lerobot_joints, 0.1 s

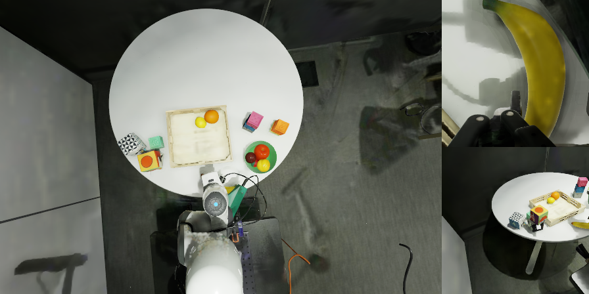R joints -11 19 4 -160 -3 180 -60, 364 -41 54, 2 0 -100, -83 56 -1, 63. Camera 465 -69 1020, 10 -2 -100, -11 -99 1
{"j1.pos": -11.5, "j2.pos": 18.7, "j3.pos": 4.0, "j4.pos": -159.7, "j5.pos": -2.5, "j6.pos": 180.1, "j7.pos": -60.5, "grip.pos": 71}

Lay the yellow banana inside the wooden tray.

{"j1.pos": -10.2, "j2.pos": 25.4, "j3.pos": 2.7, "j4.pos": -156.6, "j5.pos": -2.7, "j6.pos": 183.5, "j7.pos": -60.2, "grip.pos": 71}
